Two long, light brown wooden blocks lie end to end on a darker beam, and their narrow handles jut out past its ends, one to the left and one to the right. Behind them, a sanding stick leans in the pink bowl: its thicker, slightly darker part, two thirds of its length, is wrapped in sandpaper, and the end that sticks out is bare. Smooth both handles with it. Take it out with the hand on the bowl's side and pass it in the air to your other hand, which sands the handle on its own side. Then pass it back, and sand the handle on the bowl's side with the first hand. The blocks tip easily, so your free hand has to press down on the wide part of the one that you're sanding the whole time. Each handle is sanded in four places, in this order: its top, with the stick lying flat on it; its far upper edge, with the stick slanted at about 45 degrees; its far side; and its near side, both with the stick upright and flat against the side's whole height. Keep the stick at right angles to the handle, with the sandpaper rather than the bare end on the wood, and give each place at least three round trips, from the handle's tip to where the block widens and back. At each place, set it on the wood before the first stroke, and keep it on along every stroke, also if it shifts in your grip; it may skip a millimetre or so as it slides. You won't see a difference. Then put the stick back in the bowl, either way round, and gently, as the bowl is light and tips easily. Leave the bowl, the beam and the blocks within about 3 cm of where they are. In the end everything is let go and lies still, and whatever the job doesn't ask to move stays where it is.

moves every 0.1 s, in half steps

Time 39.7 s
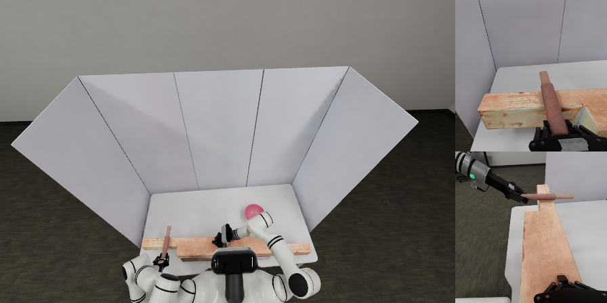C549 R478817337428569497497501600000e539707329 L406816320497556583600500503030e402733288

R506506500 L520496503
R506506500 L522498505
R506506500 L518498503
R506506500 L516498503
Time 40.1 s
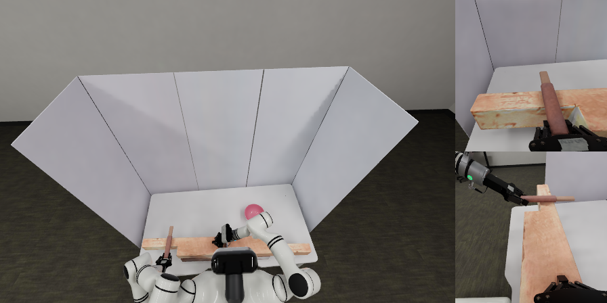C549 R478817337428569497497501600000e539707329 L411816320497556582600501503030e403734289

R506506500 L514498505
R506506500 L514498505
R506506500 L514496503
R506506500 L512496503
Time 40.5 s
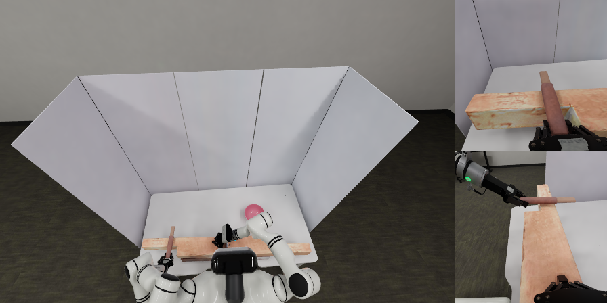C549 R478817337428569497497501600000e539707329 L413816320497557582600500503030e404735289

R506506498 L510498505
R506506500 L508498504
R506506500 L508496504
R506506500 L508496502
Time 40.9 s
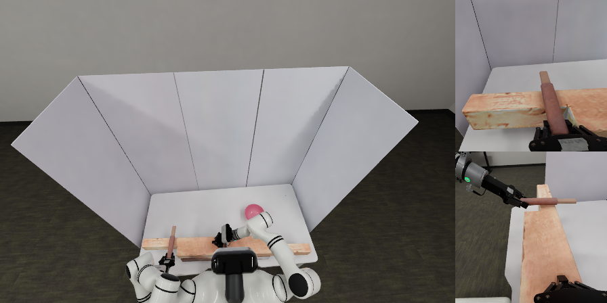C549 R478817337428569497497500600000e539707329 L415816320497556582600500503030e404735290

R506506500 L506498504
R506506500 L506498504
R506506500 L506498502
R506506500 L506498502
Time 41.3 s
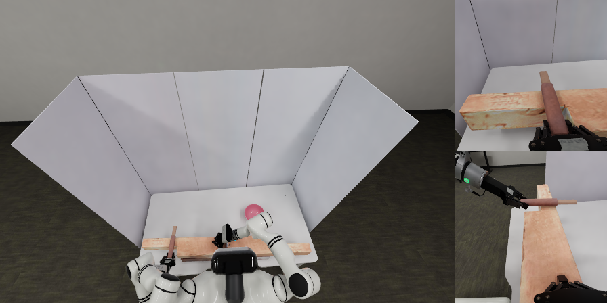C549 R478817337428569497497500600000e539707329 L416816320497556583600500503030e405736290

R506506500 L504496502
R506506500 L504496502
R506506500 L504498504
R506506500 L506498504
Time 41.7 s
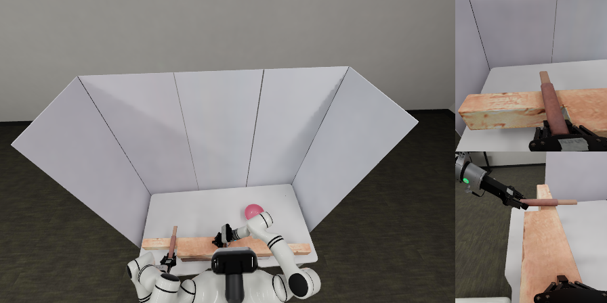C549 R478817337428569497497500600000e539707329 L417816320497556582600500503030e405736290

R506506500 L506498504
R506506500 L506496502
R506506500 L506496502
R506506500 L504498504
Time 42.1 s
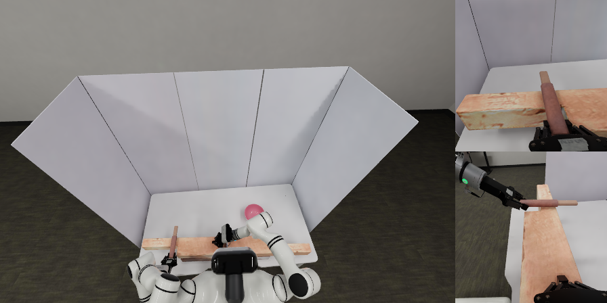C549 R478817337428569497497500600000e539707329 L418816320497556582600500503030e405736290

R506506500 L502498504
R506506500
R506506500
R506506500
R506506500
R506506500
R506506500
R506506500
R506506500
R506506500
R506506500
R506506500
R506506500
R506506500 L488500499498500500490
R506506500 L476502499496500500490
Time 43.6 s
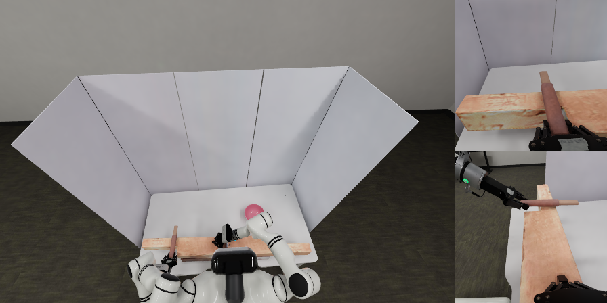C549 R478817337428569497497500600000e539707329 L417816321498557582600500503030e405736290

R506506500 L466502498
R506506500 L466500498
R506506500 L466500498
R506506500 L468500496
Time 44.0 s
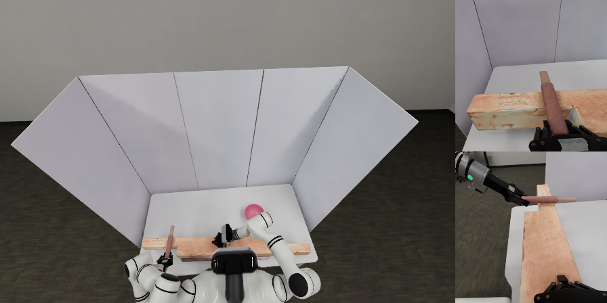C549 R478817337428569497497500600000e539707329 L411816321498557582600500503030e403733290

R506506500 L466500496
R506506500 L466500496
R506506500 L466500496
R506506500 L474500497
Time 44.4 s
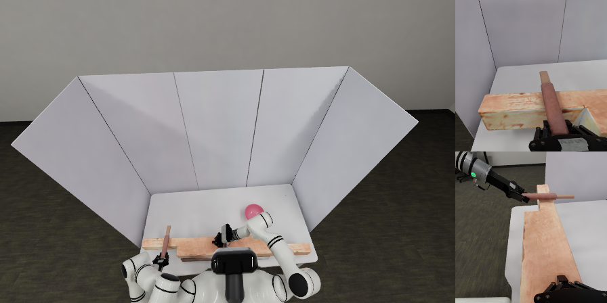C549 R478817337428569497497500600000e539707329 L405816321498557582600500503030e401731289

R506506500 L472502494498500500490
R506506500 L470502496
R506506500 L464500496
R506506500 L466500496
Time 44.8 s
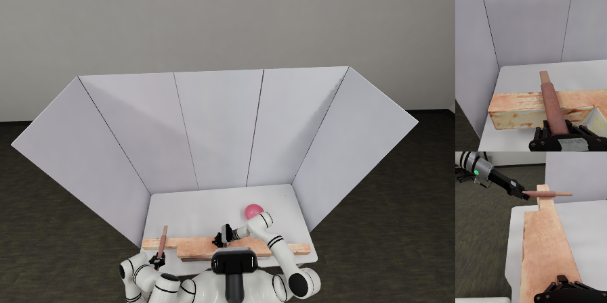C549 R478817337428569497497500600000e539707329 L400816321498557582600499503030e400730288

R506506500 L466500494
R506506500 L466500494
R506506500 L466500494498500502490
R506506500 L472500496
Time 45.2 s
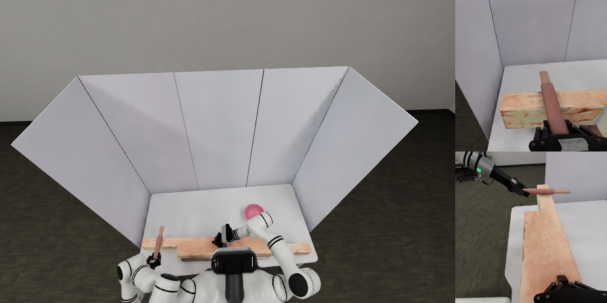C549 R478817337428569497497500600000e539707329 L394816320498558582600500503030e398729287

R506506500 L472500496
R506506500 L470502494
R506506500 L466502494
R506506500 L466500494496500502490
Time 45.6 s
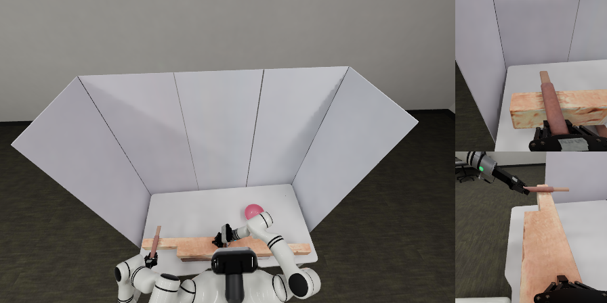C549 R478817337428569497497500600000e539707329 L389816320498558581600500503030e397728286

R506506500 L466500494
R506506500 L466500496
R506506500 L466500494
R506506500 L470502494
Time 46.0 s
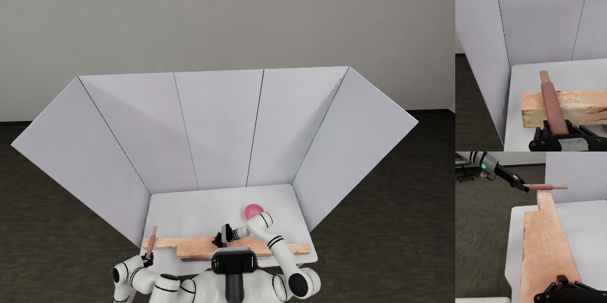C549 R478817337428569497497500600000e539707329 L384816320498559581600500503030e396727285

R506506500 L472502494
R506506500 L470500494
R506506500 L466500492
R506506500 L464500492
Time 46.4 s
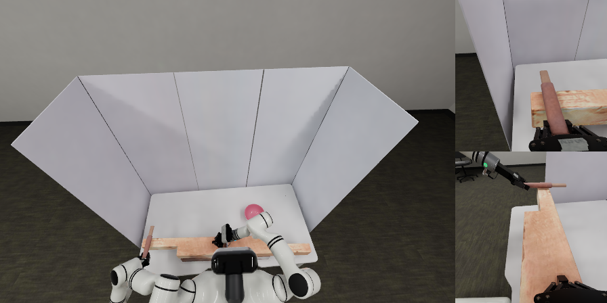C549 R478817337428569497497500600000e539707329 L378816320498559581600500503030e395727282

R506506500 L466502494
R506506500 L466502494
R506506500 L466500492496498500490
R506506500 L472500492
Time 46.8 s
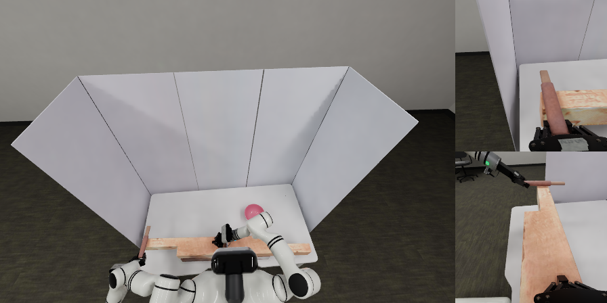C549 R478817337428569497497500600000e539707329 L372816320498559581600499504030e395727280

R506506500 L494500494
R506506500 L516500495
R506506500 L514500499
R506506500 L514498501
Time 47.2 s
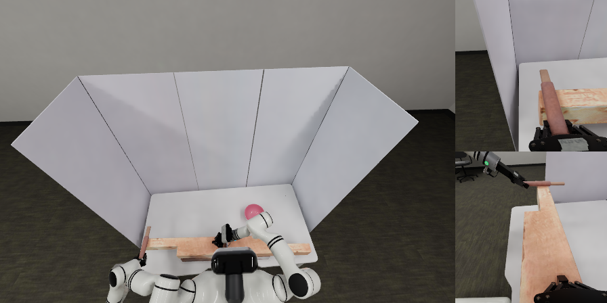C549 R478817337428569497497500600000e539707329 L374816319497560580600500504030e395726282

R506506500 L522498499
R506506500 L526498501
R506506500 L526498503498500500490
R506506500 L526500501
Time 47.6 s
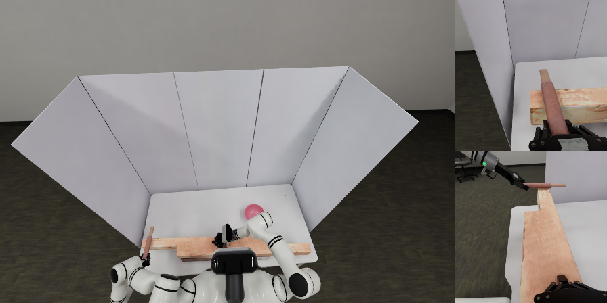C549 R478817337428569497497500600000e539707329 L380816319497561580600500504030e395726284

R506506500 L526498501
R506506500 L526500501
R506506500 L524500503
R506506500 L524500501
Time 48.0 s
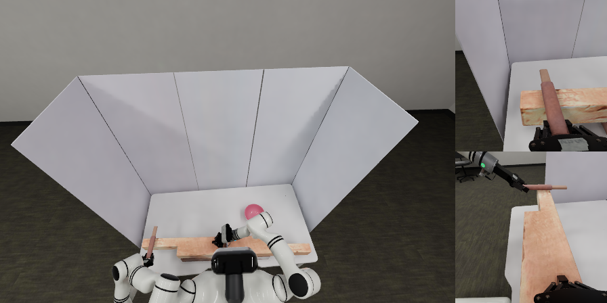C549 R478817337428569497497500600000e539707329 L385816319497561579600500503030e396726287

R506506500 L526500501
R506506500 L528500502
R506506500 L528500502
R506506500 L528500502
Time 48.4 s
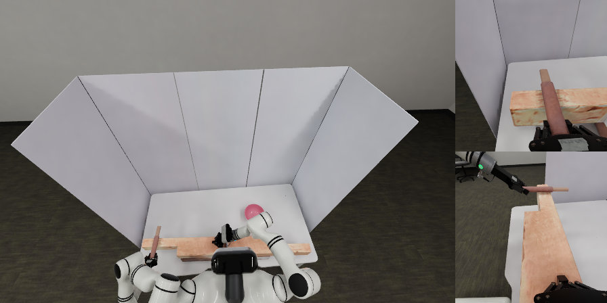C549 R478817337428569497497500600000e539707329 L391816320497561579600500503030e397726288

R506506500 L530500502
R506506500 L530500500
R506506498 L522500501
R506506500 L522500501
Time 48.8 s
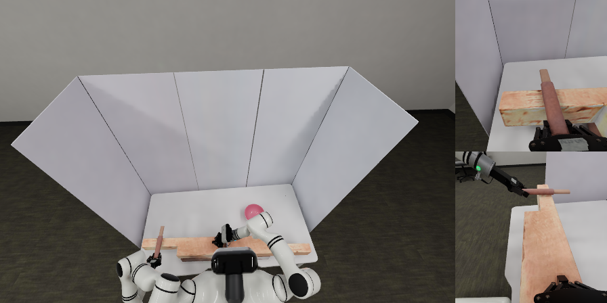C549 R478817337428569497496500600000e539707329 L396816320497561579600500504030e398727290

R506506500 L526500501
R506506500 L530502500
R506506500 L530500500
R506506500 L530500502498500500490
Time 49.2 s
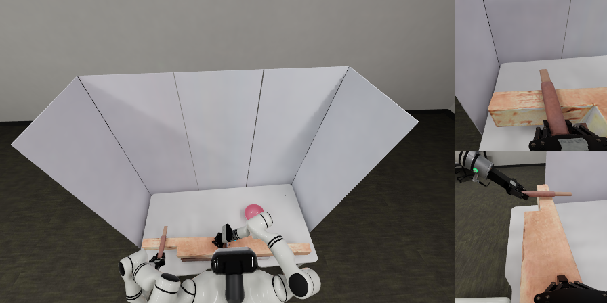C549 R478817337428569497497500600000e539707329 L401816320497561579600500503030e400728291

R506506500 L528500502
R506506500 L528500502
R506506500 L524502501
R506506500 L524502501
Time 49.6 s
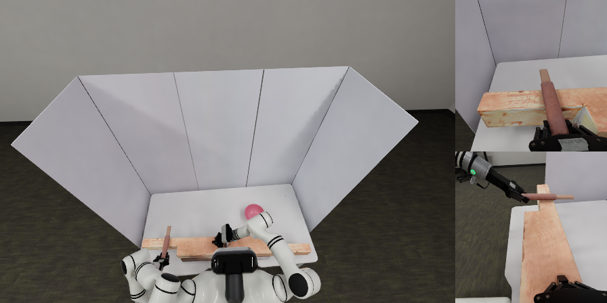C549 R478817337428569497497500600000e539707329 L407816320497561579600500503030e401729292

R506506500 L526500499
R506506500 L530500500
R506506500 L530500502
R506506500 L530500502
